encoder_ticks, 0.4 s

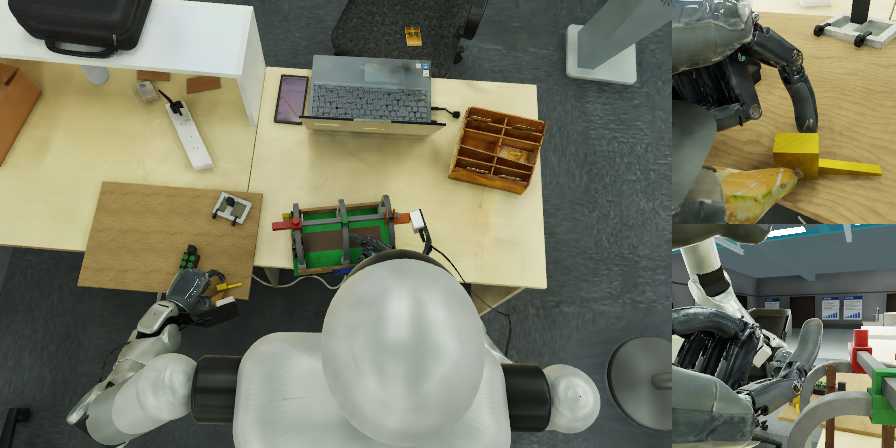R joints -11 -4 34 -100 -77 -22 32, 326 1 232, 35 74 57, 33 47 -82, 55, tips 24 100 131, 18 160 138, 2 107 74, -19 110 78, -39 109 74. L joints 6 39 -22 -76 -30 18 -22, 254 342 22, 13 -44 -89, -99 -7 -11, 27, tips 55 -112 114, 58 -146 129, 28 -105 67, 7 -114 72, -12 -119 68. Camera -21 46 1323, 33 1 -94, 3 -100 0
1926,2003,2432,912,1169,1801,2412,55,24,100,131,18,160,138,2,107,74,-19,110,78,-39,109,74,2111,2487,1795,1179,1711,2248,1803,27,55,-112,114,58,-146,129,28,-105,67,7,-114,72,-12,-119,68

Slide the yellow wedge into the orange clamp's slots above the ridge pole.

1926,2003,2432,912,1169,1801,2412,60,24,100,130,18,160,138,2,107,74,-19,110,78,-39,109,74,2110,2485,1795,1184,1713,2250,1796,15,55,-116,112,56,-139,127,28,-105,67,7,-114,72,-12,-119,68
